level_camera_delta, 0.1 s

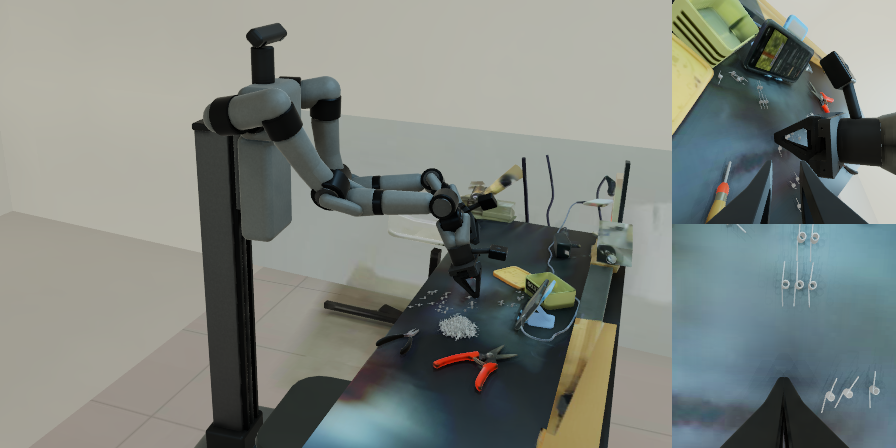R 345 802 1692, 35 93 -11, -30 0 -95, 0. L 363 715 1844, 27 25 -93, -51 -78 -35, 17. Base. Camera 816, 0 34 94, 100 0 0

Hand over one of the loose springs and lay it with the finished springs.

R497494500500500501500 L500500500500500500501 B500500500
